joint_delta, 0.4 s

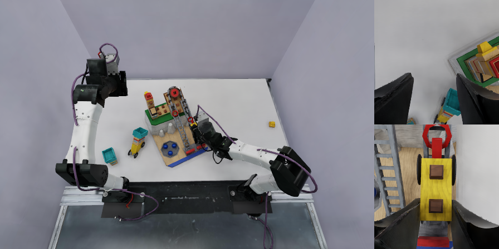R joints 48 79 39 6 18 12, 283 -54 106, 76 39 -51, 45 -89 -1, 31. L joints 0 84 101 -52 0 0, 382 296 329, 80 -2 -60, -2 -100 0, 56. Camera -173 14 950, 51 -2 -86, -1 -100 1

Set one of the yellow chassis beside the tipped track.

R513497456516515520486 L500500500500500500499
